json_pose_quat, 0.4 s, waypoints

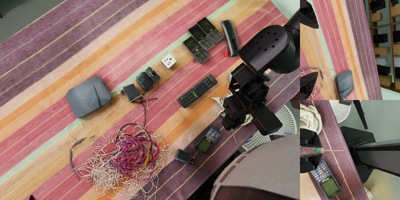R 101 -160 55, -38 16 -91, 39 92 0, 11. L 371 454 219, 74 -29 -60, -38 -93 -1, 92. Camera 233 114 771, 19 -16 -97, -66 -75 0
{"right": {"position": [0.101, -0.160, 0.055], "rotation": [0.206, -0.196, -0.958, -0.039], "gripper": 0.011}, "left": {"position": [0.371, 0.454, 0.219], "rotation": [0.080, 0.878, -0.174, 0.439], "gripper": 0.092}}

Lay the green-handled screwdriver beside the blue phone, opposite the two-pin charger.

{"right": {"position": [0.102, -0.159, 0.042], "rotation": [0.204, -0.195, -0.958, -0.039], "gripper": 0.000}}
